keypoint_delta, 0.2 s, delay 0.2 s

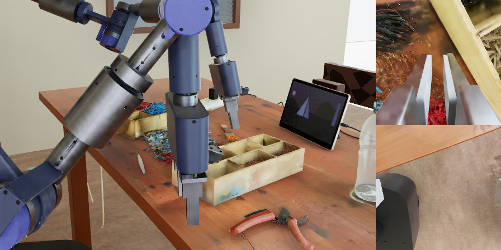R 2 342 659, 3 100 1, 15 1 -99, 90. L 128 363 1149, 23 96 -14, 13 -17 -98, 9. Camera 452, 0 30 95, 100 -1 0

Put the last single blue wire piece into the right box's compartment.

R499501502 L502528599457511520465504530
